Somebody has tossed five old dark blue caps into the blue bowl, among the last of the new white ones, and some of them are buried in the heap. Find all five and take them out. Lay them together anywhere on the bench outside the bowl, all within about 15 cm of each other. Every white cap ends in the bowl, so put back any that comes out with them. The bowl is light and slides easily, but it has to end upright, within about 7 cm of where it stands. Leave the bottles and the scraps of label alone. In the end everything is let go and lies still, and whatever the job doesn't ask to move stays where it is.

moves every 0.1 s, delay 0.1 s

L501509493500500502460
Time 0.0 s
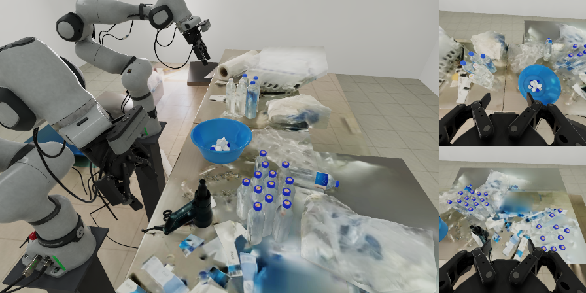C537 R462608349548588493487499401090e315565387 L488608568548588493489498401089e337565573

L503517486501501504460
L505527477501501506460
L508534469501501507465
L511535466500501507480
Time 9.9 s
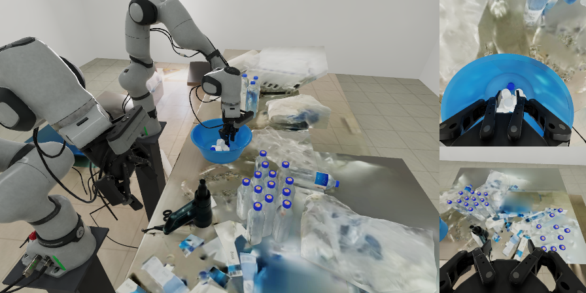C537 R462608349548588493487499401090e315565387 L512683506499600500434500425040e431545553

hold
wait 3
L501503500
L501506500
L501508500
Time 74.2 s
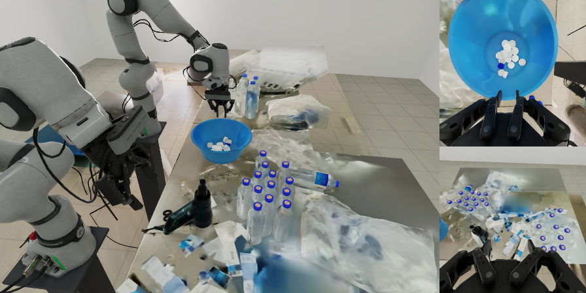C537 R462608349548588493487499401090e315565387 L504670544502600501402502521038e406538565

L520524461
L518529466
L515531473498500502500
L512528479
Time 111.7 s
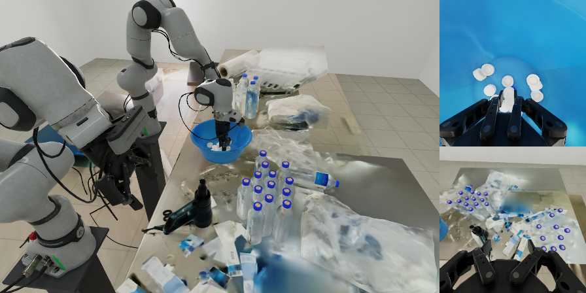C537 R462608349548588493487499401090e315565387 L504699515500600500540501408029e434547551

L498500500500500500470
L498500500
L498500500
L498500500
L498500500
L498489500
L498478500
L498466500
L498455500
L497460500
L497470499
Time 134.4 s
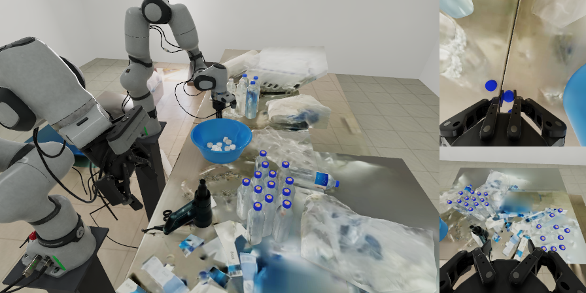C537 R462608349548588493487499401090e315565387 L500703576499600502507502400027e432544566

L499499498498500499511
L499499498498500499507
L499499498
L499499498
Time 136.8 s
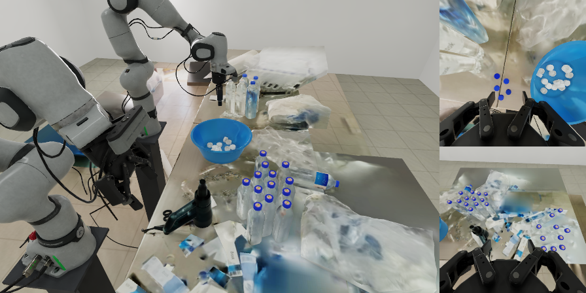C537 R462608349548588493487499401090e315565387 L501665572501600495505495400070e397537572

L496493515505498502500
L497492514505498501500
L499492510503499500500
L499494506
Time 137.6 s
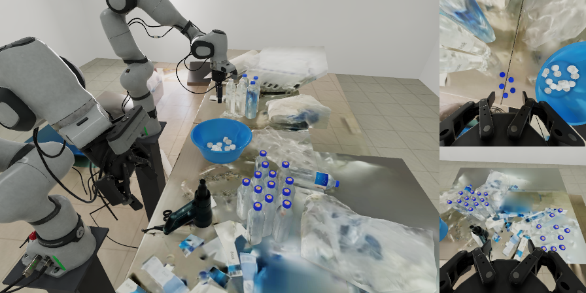C537 R462608349548588493487499401090e315565387 L500662576500600500508500400070e396537572

L499502498
L499502498
L499502498
L499502499
L499502499
L499502499
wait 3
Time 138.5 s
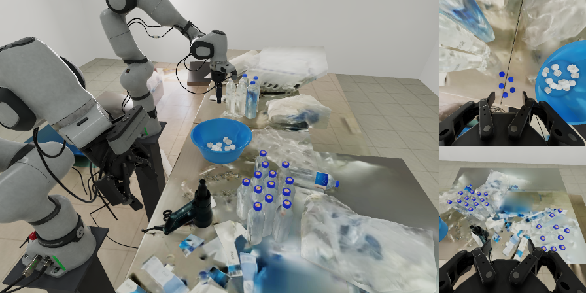C537 R462608349548588493487499401090e315565387 L499663576500600500507500400070e396537572

hold
hold
hold
hold
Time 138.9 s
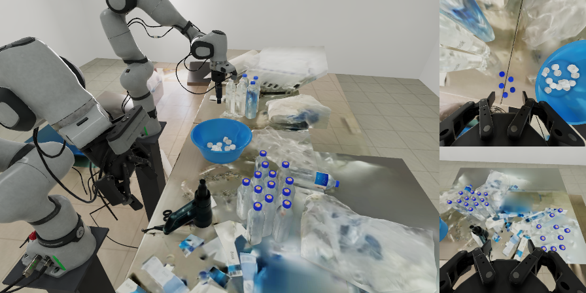C537 R462608349548588493487499401090e315565387 L499663576499600500507500400070e396537572

hold
hold
hold
hold
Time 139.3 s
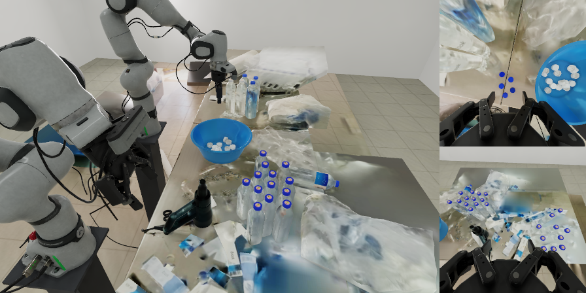C537 R462608349548588493487499401090e315565387 L500663576500600500507500400070e396537572

hold
hold
hold
hold
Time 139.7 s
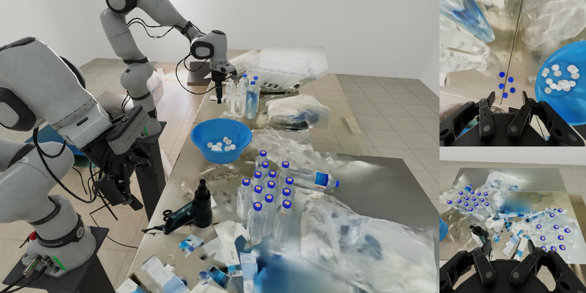C537 R462608349548588493487499401090e315565387 L500663576500600500507500400070e396537572

done
